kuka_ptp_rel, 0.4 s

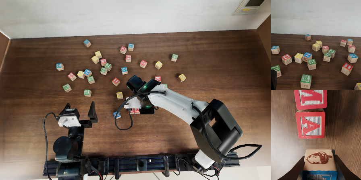R joints 40 109 71 -52 1 -49, 262 -29 50, 1 1 -100, 100 1 1, 30. L joints 2 1 0 -5 2 -2, 245 248 185, 99 0 -11, 1 -100 7, 102. Camera 70 25 794, 36 -1 -93, -4 -100 0

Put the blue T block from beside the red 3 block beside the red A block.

R: PTP_REL {A1 0.09, A2 0.00, A3 -0.24, A4 0.55, A5 -0.02, A6 -0.03}
R: GRIP(17.7)
